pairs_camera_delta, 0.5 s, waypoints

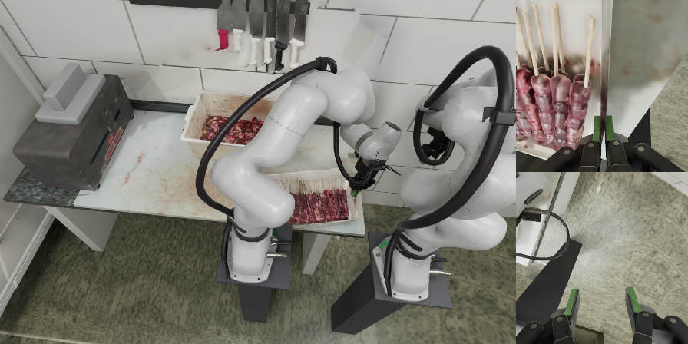R 640 -51 1151, 0 59 81, 92 -31 23, 56. L 418 92 1334, -24 76 61, 94 2 34, 8. Camera 1189, 1 -58 -81

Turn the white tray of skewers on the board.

R: position x=+0 y=+0 z=+0 grip=+1 | L: position x=-2 y=+1 z=-1 grip=+11
